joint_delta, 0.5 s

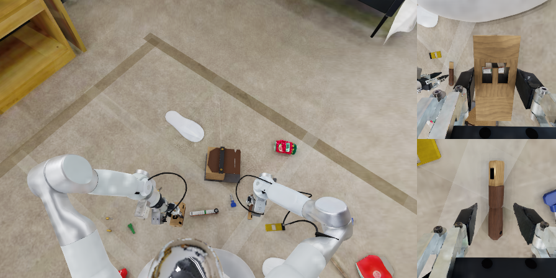R joints 6 44 -86 76 -37 28 -38, 379 -292 60, -8 2 -100, 22 98 0, 45. L joints -57 -68 135 -109 21 -23 -9, 298 82 268, -22 -44 -87, 10 88 -47, 44. Camera 80 -30 1531, 43 -2 -90, -1 -100 2

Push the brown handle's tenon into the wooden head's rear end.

R474529500458484491525501 L500500500500500500500456
